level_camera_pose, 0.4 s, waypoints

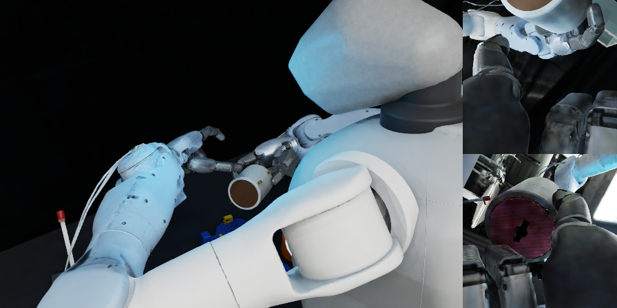R 62 593 782, -27 28 -92, 90 -27 -34, 73, tips -63 -51 200, -63 -138 201, -27 -76 98, -7 -80 92, 11 -87 83. L -14 513 765, 74 59 33, -36 -7 93, 93, tips -63 45 198, -65 154 197, -22 76 100, -3 78 94, 16 85 83. Camera 797, 0 55 84, 100 0 0
R515648446473528408590473466073t500500500i500500500m500500500r500500500l500500500 L497628441574559533464493593093t500500500i500500500m500500500r500500500l500500500

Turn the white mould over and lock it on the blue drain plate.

R515655455498565424593473474057i500501500 L497628441574559533464493593095
